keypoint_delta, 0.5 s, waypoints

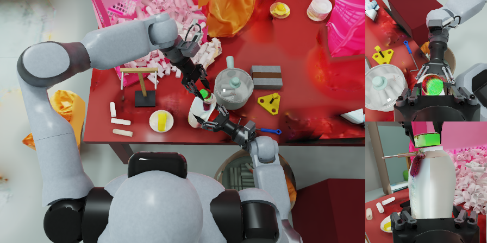R 85 1094 475, -75 18 64, 66 10 75, 79. L 94 964 473, 50 81 -32, -54 0 -84, 42. Camera 1208, 1 93 36, 100 -1 0

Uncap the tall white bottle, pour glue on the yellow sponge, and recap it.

R500499500527506530474498470 L489500464554500601490500537
